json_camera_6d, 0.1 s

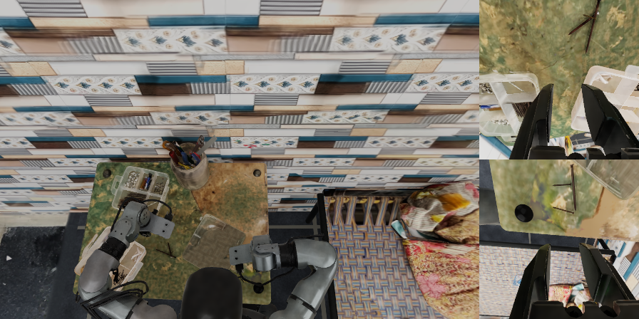R 63 303 1008, 2 46 89, -6 -88 46, 29. L -279 219 1043, 0 45 89, -31 85 -43, 29. Camera 1142, -1 -44 -90
{"right": {"position": [0.063, 0.303, 1.008], "rotation": [-0.998, 0.064, -0.009, -0.061, -0.884, 0.464], "gripper": 0.029}, "left": {"position": [-0.279, 0.219, 1.043], "rotation": [0.951, 0.276, -0.139, -0.309, 0.848, -0.430], "gripper": 0.029}}

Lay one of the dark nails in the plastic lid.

{"right": {"position": [0.061, 0.297, 1.012], "rotation": [-0.999, 0.052, -0.014, -0.053, -0.898, 0.437], "gripper": 0.028}, "left": {"position": [-0.278, 0.217, 1.042], "rotation": [0.953, 0.269, -0.141, -0.303, 0.855, -0.421], "gripper": 0.028}}
